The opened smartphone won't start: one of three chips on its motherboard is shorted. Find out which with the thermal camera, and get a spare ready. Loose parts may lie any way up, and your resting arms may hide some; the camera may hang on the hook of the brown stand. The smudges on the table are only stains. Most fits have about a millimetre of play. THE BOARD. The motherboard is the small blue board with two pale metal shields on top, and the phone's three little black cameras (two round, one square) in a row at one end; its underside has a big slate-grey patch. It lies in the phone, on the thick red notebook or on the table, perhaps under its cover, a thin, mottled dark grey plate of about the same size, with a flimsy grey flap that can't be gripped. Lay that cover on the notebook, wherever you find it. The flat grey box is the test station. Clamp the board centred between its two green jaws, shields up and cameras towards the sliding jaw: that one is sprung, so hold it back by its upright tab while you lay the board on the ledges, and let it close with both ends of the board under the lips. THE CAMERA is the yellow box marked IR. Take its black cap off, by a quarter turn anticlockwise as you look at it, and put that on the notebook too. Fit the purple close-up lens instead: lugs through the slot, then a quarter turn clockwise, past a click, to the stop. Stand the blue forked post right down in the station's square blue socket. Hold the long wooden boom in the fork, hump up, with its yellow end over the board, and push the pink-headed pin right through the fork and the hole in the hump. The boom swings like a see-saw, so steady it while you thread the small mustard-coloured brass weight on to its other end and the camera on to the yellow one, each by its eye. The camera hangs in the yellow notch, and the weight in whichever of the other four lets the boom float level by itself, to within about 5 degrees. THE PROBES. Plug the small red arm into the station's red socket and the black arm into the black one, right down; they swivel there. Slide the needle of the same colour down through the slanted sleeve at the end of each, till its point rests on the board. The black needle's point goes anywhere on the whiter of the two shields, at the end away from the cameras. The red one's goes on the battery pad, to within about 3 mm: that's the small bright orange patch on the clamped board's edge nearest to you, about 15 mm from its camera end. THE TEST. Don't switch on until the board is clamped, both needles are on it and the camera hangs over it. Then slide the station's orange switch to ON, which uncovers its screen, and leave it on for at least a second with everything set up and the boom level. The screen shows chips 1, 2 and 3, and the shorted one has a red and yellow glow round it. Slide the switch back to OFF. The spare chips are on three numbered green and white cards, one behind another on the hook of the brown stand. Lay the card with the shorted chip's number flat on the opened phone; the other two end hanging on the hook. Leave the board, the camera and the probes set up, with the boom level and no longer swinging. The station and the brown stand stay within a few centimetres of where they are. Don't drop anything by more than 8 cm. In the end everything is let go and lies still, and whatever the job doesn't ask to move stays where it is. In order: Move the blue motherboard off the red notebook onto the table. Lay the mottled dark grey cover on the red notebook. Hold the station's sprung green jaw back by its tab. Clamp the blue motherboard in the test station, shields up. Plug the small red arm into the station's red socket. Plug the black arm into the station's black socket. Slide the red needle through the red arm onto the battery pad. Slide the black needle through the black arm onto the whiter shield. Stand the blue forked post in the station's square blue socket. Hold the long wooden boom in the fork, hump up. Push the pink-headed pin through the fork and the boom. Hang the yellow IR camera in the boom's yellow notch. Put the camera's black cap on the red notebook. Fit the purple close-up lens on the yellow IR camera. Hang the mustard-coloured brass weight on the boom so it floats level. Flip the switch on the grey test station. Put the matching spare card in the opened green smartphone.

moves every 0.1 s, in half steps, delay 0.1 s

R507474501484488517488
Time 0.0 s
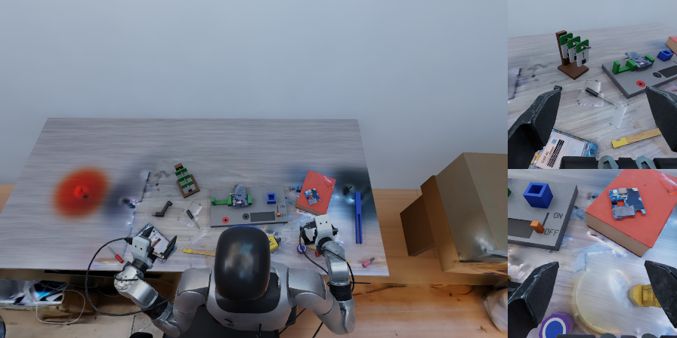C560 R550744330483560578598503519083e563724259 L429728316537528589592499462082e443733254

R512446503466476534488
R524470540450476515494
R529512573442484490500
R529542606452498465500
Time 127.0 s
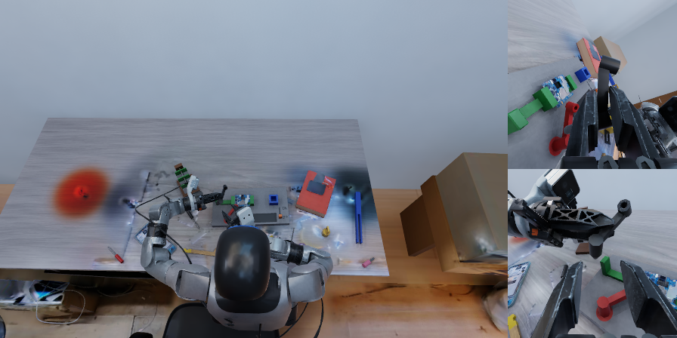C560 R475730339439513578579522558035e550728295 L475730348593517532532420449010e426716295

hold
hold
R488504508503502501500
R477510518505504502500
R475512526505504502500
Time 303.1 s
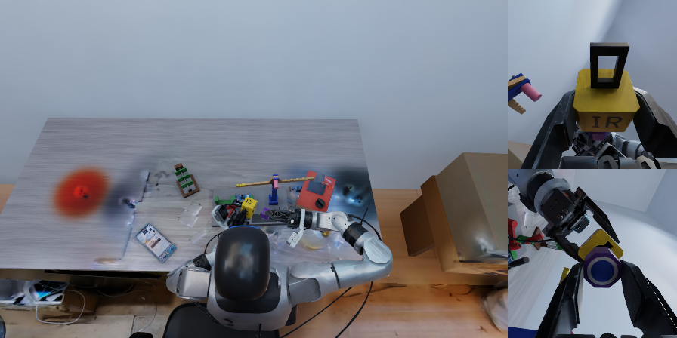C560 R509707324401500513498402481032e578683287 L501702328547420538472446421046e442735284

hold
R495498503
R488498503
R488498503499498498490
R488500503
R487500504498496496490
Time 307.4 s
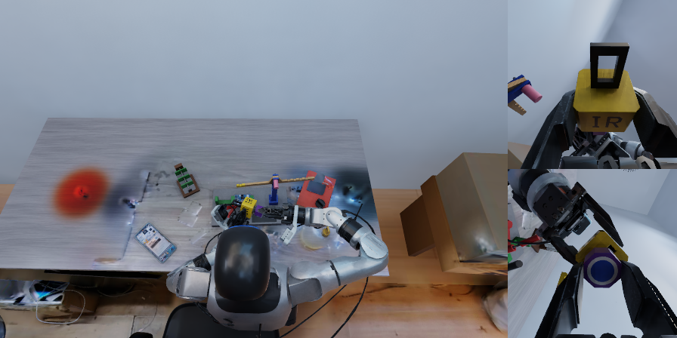C560 R504706326401502511496402481032e577685290 L500702328546420539472446421046e442735284

R492498502
R500500500 L504502498
R500500500 L505502497
L505502496
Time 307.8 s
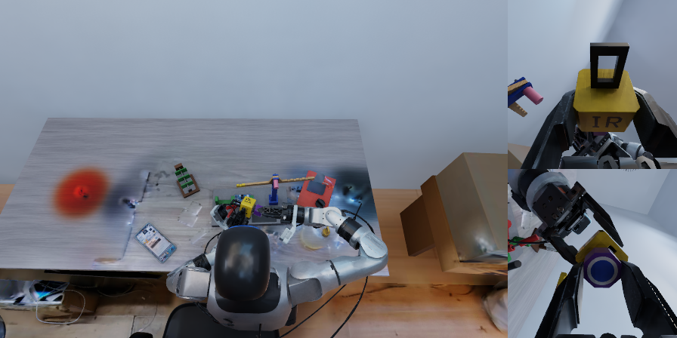C560 R504706327401502511496402481032e577686291 L500702329546420539473446421046e442735284

L505502496
L505500496
R503498496 L503502496
R506496495500500500490 L505502496
R505496493 L503500496
R503498496 L501500497
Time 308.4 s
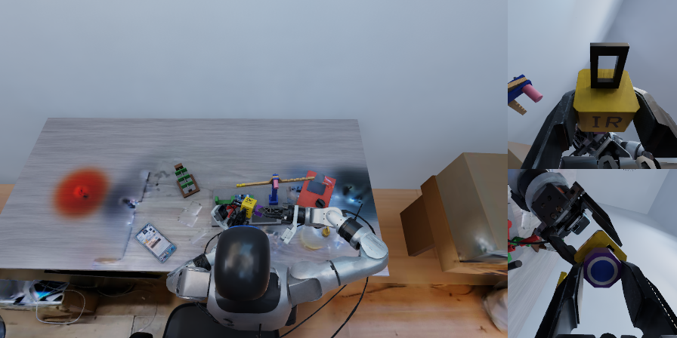C560 R505706326401502511496402481032e577685290 L501702328547420538471445421046e442735284

hold
hold
hold
hold
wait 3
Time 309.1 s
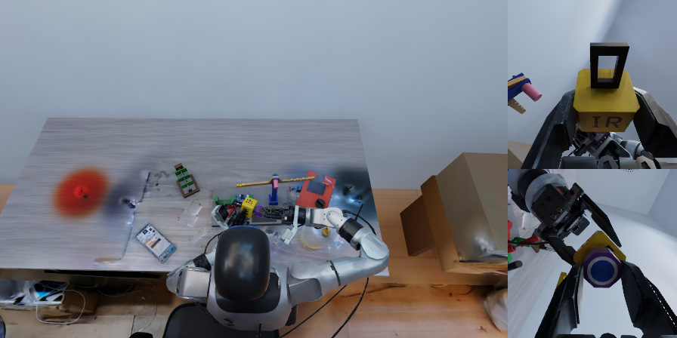C560 R505706326401502511496402481032e577685290 L501702328547420538472445421046e442735284

hold
R503502496
R505502493503500501490
R504502494
R502504495
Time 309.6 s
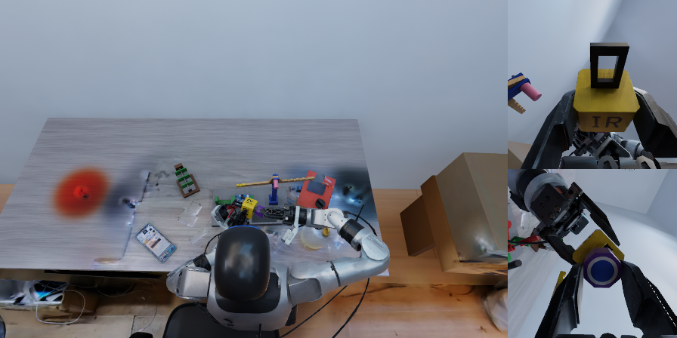C560 R505706325401501511497402480032e577684289 L501702328547420538472446421046e442735284

hold
R500504500
R500504500
R500504500
R500504500
R500504500
R500504500
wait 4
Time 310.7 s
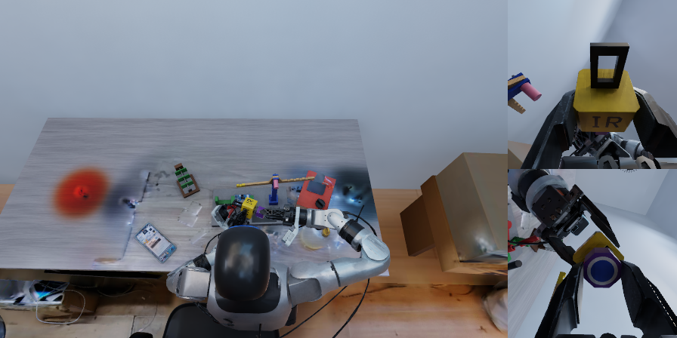C560 R505706325401501511497402480032e577684289 L501702328547420538472446421046e442735284

hold
R500502500
R502504499
hold
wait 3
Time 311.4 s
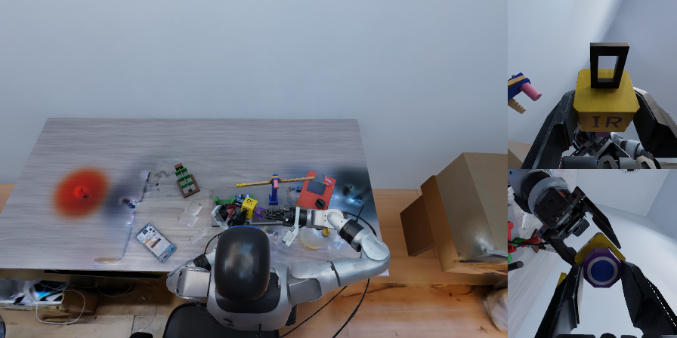C560 R505706325401501510496402480032e577685289 L501702328547420538472446421046e442735284

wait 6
R500500500498498501490
R501500502
R498500501
R496498500
